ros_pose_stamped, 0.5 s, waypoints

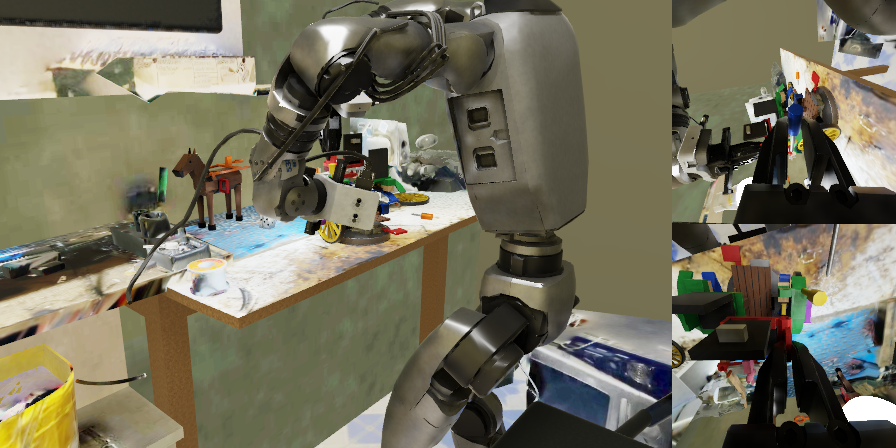R 257 74 150, -6 2 -100, 24 97 0, 5. L 139 152 105, 11 -96 -24, 8 25 -97, 11. Camera -363 749 302, 64 -71 -29, -74 -67 0
right_pose: {position: {x: 0.2566, y: 0.0742, z: 0.1496}, orientation: {x: -0.119, y: -0.992, z: -0.004, w: 0.032}}
right_gripper: {position: 0.0047}
left_pose: {position: {x: 0.1386, y: 0.1523, z: 0.1046}, orientation: {x: -0.005, y: 0.786, z: -0.614, w: 0.068}}
left_gripper: {position: 0.0115}

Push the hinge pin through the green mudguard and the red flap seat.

right_pose: {position: {x: 0.2540, y: 0.0816, z: 0.1463}, orientation: {x: -0.116, y: -0.992, z: 0.003, w: 0.056}}
right_gripper: {position: 0.0000}
left_pose: {position: {x: 0.1386, y: 0.1522, z: 0.1047}, orientation: {x: -0.006, y: 0.786, z: -0.615, w: 0.067}}
left_gripper: {position: 0.0000}
